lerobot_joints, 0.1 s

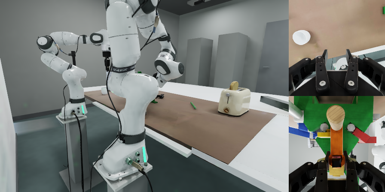R joints 4 -11 16 -147 96 117 46, 399 -48 190, 6 94 -33, -100 5 -2, 31. L joints -49 -60 26 -145 23 89 -14, 283 399 272, 0 1 -100, -27 -96 -1, 44. Camera -346 -914 327, 62 75 -22, 77 -64 0
{"right_j1.pos": 3.6, "right_j2.pos": -10.8, "right_j3.pos": 16.0, "right_j4.pos": -147.1, "right_j5.pos": 96.1, "right_j6.pos": 117.1, "right_j7.pos": 45.7, "right_grip.pos": 35, "left_j1.pos": -48.5, "left_j2.pos": -59.6, "left_j3.pos": 26.2, "left_j4.pos": -144.9, "left_j5.pos": 22.6, "left_j6.pos": 88.5, "left_j7.pos": -14.1, "left_grip.pos": 51}

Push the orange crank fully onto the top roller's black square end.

{"right_j1.pos": 3.8, "right_j2.pos": -10.2, "right_j3.pos": 16.3, "right_j4.pos": -146.8, "right_j5.pos": 96.1, "right_j6.pos": 117.1, "right_j7.pos": 45.4, "right_grip.pos": 65, "left_j1.pos": -48.5, "left_j2.pos": -59.6, "left_j3.pos": 26.2, "left_j4.pos": -144.9, "left_j5.pos": 22.6, "left_j6.pos": 88.5, "left_j7.pos": -14.1, "left_grip.pos": 51}
